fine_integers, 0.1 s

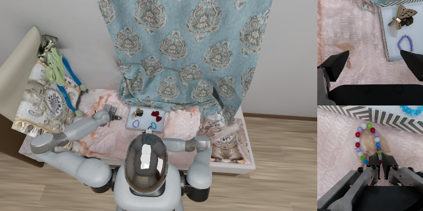R 431 55 8, 46 11 -88, 22 -97 0, 9. L 533 323 167, 51 -10 -86, -19 -98 0, 94. Camera -117 -31 1390, 54 1 -84, 6 -100 3
43054,5489,824,-29738,-3370,-7496,896,53343,32321,16660,29633,-2818,8231,9445

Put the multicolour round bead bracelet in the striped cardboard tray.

42845,5456,4488,-29733,-3374,-7526,0,53351,32333,16658,29633,-2821,8239,9478
